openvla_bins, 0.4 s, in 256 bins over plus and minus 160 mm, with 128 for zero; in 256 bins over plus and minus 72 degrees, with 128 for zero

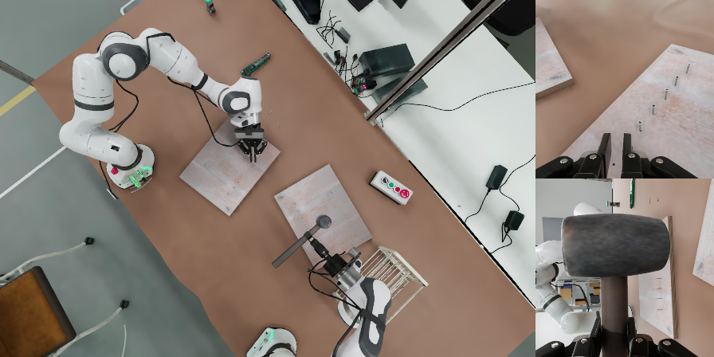R 151 215 1087, -64 -69 34, 19 28 94, 27. L -65 -88 1306, 2 86 51, -100 -2 7, 15. Camera 1357, 0 -11 -99

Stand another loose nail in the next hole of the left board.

128 128 128 128 128 128 0 143 79 131 163 147 134 45
